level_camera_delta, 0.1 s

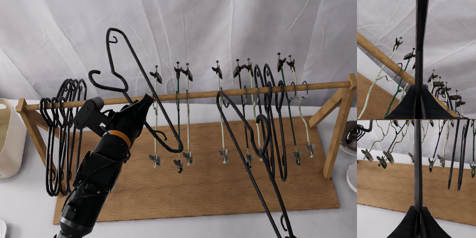R 155 667 166, -30 44 85, 95 12 27, 4. L -141 626 458, 16 41 90, 65 -73 21, 3. Camera 1075, -6 83 56, 100 8 0

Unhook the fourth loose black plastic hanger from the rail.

R471482529510495481496 L500500500500500500497
